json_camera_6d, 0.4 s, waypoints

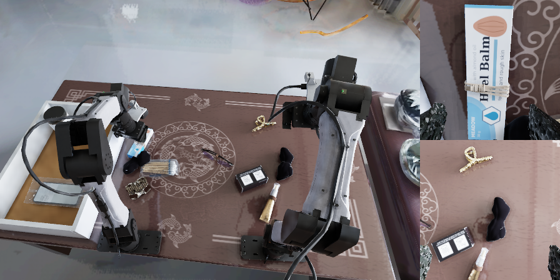R 259 -54 689, 4 8 100, 100 5 -5, 94. L -286 -10 958, 6 43 90, 95 25 -19, 67. Camera 858, -1 -55 -83
{"right": {"position": [0.259, -0.054, 0.689], "rotation": [0.052, -0.996, 0.075, 0.998, 0.048, -0.045], "gripper": 0.094}, "left": {"position": [-0.286, -0.010, 0.958], "rotation": [0.306, -0.869, 0.388, 0.950, 0.252, -0.185], "gripper": 0.067}}

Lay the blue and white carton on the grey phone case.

{"right": {"position": [0.258, -0.054, 0.689], "rotation": [0.051, -0.996, 0.075, 0.998, 0.048, -0.044], "gripper": 0.094}, "left": {"position": [-0.287, 0.003, 0.991], "rotation": [0.304, -0.867, 0.395, 0.951, 0.250, -0.182], "gripper": 0.066}}
